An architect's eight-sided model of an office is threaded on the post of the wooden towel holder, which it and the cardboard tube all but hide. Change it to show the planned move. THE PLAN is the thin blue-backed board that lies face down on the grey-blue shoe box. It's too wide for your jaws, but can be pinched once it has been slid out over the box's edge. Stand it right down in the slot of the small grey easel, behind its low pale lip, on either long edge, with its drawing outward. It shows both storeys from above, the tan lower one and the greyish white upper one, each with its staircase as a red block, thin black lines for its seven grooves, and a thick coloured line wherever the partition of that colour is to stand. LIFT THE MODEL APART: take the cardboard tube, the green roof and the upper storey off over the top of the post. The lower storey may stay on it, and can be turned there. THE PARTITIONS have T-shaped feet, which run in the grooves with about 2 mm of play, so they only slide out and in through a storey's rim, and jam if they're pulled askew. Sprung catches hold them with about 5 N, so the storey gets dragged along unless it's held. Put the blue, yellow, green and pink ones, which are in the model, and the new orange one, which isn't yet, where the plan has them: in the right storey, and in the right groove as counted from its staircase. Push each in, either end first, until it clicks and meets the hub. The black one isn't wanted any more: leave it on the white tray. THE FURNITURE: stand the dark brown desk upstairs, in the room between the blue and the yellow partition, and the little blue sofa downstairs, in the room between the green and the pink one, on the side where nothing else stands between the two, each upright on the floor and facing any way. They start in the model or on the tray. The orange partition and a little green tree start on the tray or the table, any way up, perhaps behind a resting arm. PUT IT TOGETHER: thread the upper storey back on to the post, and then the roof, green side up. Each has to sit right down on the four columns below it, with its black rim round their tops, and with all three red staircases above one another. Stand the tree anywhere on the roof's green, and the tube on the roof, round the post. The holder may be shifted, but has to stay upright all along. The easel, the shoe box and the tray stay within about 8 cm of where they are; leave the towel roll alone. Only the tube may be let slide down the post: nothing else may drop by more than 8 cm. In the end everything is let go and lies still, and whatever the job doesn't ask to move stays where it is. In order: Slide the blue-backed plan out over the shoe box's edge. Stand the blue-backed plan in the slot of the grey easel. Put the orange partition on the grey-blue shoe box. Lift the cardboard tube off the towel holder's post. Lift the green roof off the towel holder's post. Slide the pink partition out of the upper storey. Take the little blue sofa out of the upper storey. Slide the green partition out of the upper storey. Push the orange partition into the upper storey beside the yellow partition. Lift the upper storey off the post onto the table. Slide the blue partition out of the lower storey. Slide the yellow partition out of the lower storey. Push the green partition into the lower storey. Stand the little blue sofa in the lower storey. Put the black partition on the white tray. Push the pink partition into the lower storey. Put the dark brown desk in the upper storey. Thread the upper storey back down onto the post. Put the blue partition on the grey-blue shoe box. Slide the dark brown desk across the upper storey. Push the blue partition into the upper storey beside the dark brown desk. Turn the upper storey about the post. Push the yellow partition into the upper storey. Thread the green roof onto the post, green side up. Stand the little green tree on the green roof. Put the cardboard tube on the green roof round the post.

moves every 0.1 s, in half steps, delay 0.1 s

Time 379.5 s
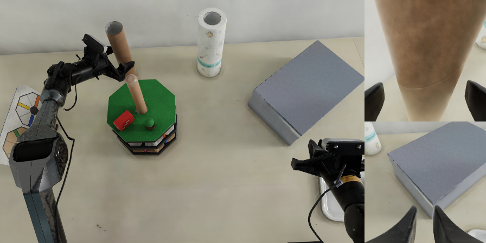C567 R581664305500559581600503498017 L452687389559548565574500433084

L500498502500496502460
L498494500500498502460
L500496500500498502460
L500494500502498502460
L500494500502498502460
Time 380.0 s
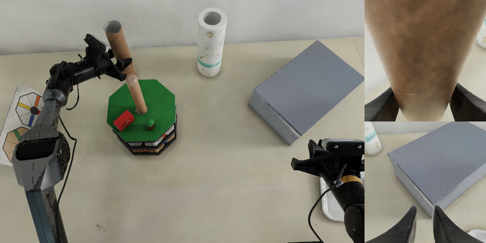C567 R581664305500559581600503498017 L452688389559548565574499433049

L500486500500498502460
L500476500
L500456500
L500436500
L502430502
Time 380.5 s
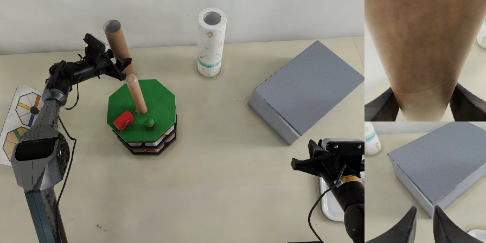C567 R581664305500559581600503498017 L451685389558550565575498434049

L504436500
L504456500
L502472500
L502480500
L502480500
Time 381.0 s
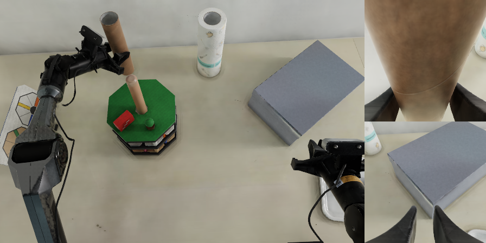C567 R581664305500559581600503498017 L452679389558549565575499434049

L504480500
L504480500
L502482500
L502486500
L502494500
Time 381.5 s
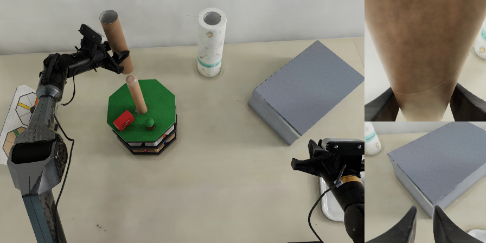C567 R581664305500559581600503498017 L451677389557549566575500434049

hold
hold
hold
L506480496500498500490
L508460490500494500490
L515416481500490500490
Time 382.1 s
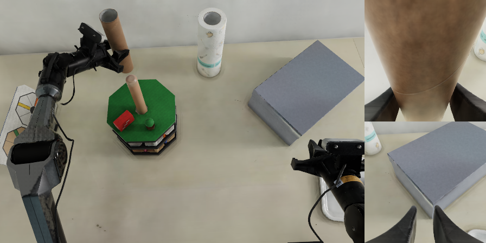C567 R581664305500559581600503498017 L452674388557549566575500434049

L517384471500486500490
L520366463500482498490
L518360459500482498490
L516364453498484498490
L516370447498484498490
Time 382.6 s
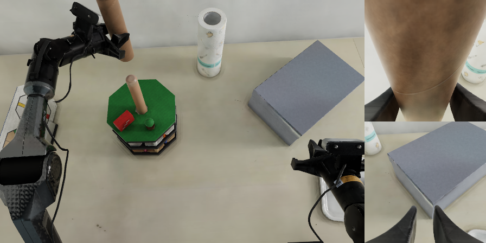C567 R581664305500559581600503498017 L457645381552548571581500441049

L515372439498484500490
L517372431498482500490
L516374423498480500490
L514378417498476500490
L512390406498474498490
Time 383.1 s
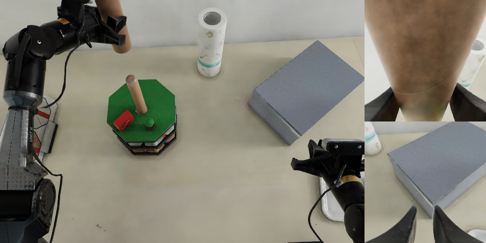C567 R581664305500559581600503498017 L462617366542549576587500451049

L513398398500472496490
L521424391500474498490
L529450385498476498490
L530484409496484500490
L527504433496490500490
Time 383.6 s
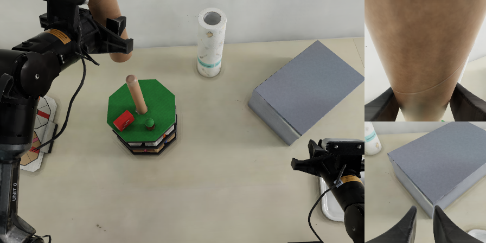C567 R581664305500559581600503498017 L468599341531547583594500465049

L515514469
L506516492
L500510506
L500506508
L500504508
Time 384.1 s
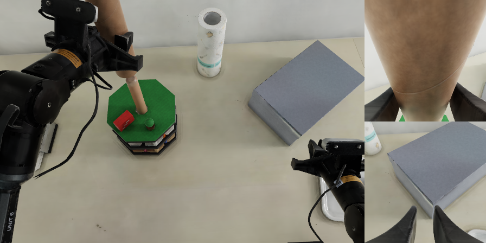C567 R581664305500559581600503498017 L470600336529549582594499467049

L500504508
L500504508
L500502506
L500502504
hold
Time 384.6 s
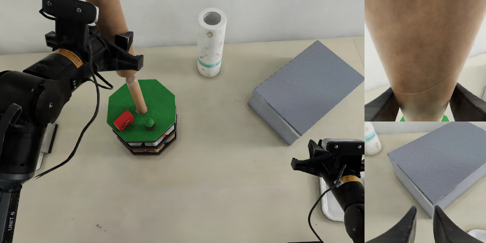C567 R581664305500559581600503498017 L470600337529549582595499467049

hold
hold
L502506500
L502512500
L502524500
L502532498
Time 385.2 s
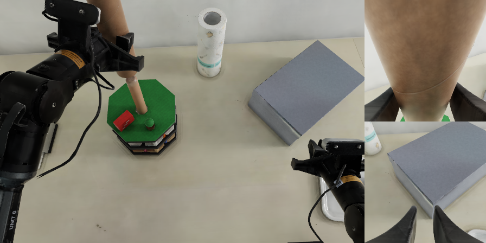C567 R581664305500559581600503498017 L470603338528550582595500468049

L502538496
L502542496
L504556498
L502570500
L502588502
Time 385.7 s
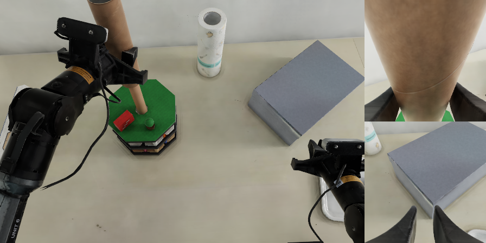C567 R581664305500559581600503498017 L470615337528550582595499468049

L502594502
L502596500
L502596502
L504588502
L504580502
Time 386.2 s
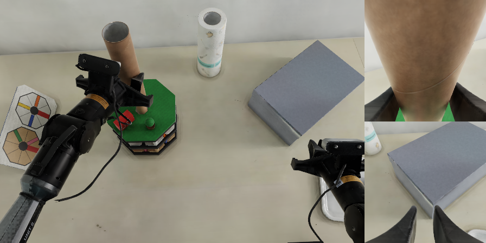C567 R581664305500559581600503498017 L470638337528550582595499468049

L504560502
L504548504
L504534504
L504524504
L504516502
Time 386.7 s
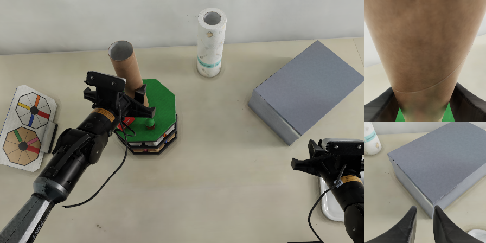C567 R581664305500559581600503498017 L470647337528548583595500468049

L504510502
L504510502
L504508502
L504510502
L502508500
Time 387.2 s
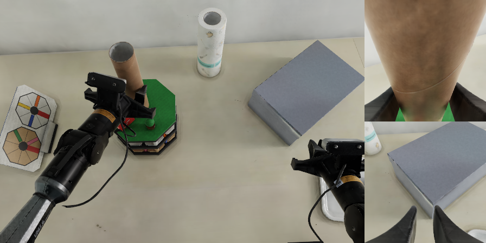C567 R581664305500559581600503498017 L470647337528548583595500468049

L502504500
hold
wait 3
L500504500
L500508500
L500510500
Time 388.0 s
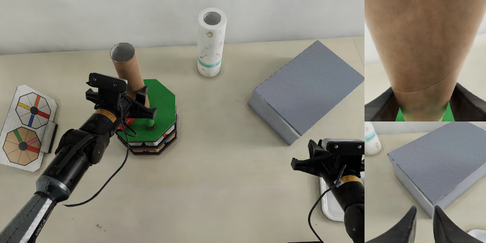C567 R581664305500559581600503498017 L471648337529549583595500467049

L500512500
L500508500500500500536
L500504500500500500536
L500504500500500500529
L500504500500500500509
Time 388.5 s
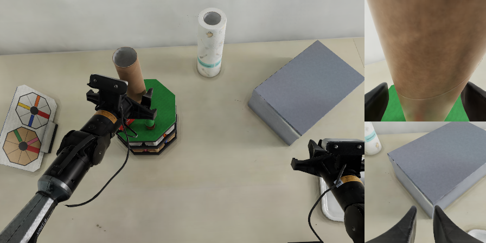C567 R581664305500559581600503498017 L471649337529548583595500468084

L500504500
L500504498
hold
hold
hold
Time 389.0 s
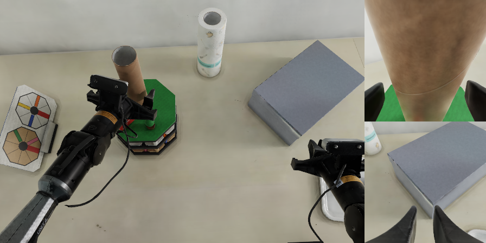C567 R581664305500559581600503498017 L471650337529548583595500467084

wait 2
L496496492
L495490486
L487480467
L482466451
L475456433
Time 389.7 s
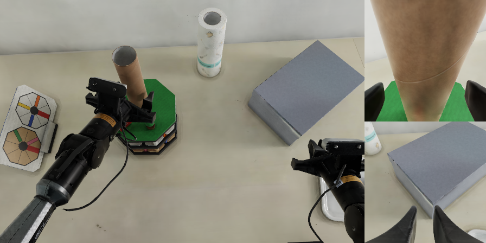C567 R581664305500559581600503498017 L469648333529548583595499467084

L472452421
L468448410
L464446406
L470458423
L475470439
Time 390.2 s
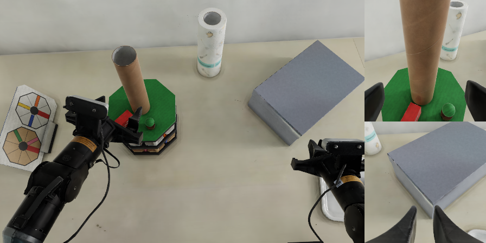C567 R581664305500559581600503498017 L464637317529547583594499467084

L484486465
L489494481
L492498492
L494498494
L494496494
